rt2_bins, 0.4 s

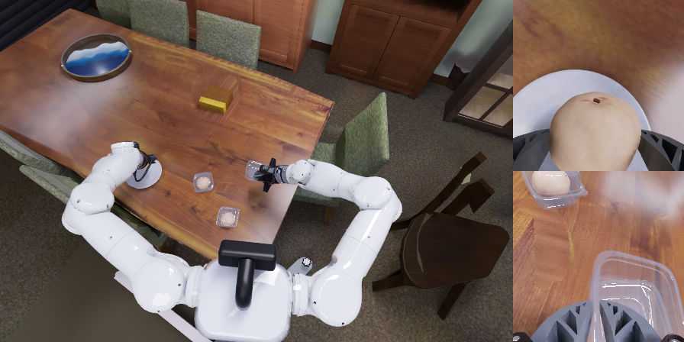R 522 17 102, 29 69 -66, 96 -18 23, 3. L 559 537 88, 47 17 -87, 33 -95 -1, 55. Camera -101 -21 1208, 51 3 -86, 8 -100 1

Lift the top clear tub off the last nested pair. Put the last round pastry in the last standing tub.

0 105 112 151 180 215 111 255 124 41 144 128 128 74 89
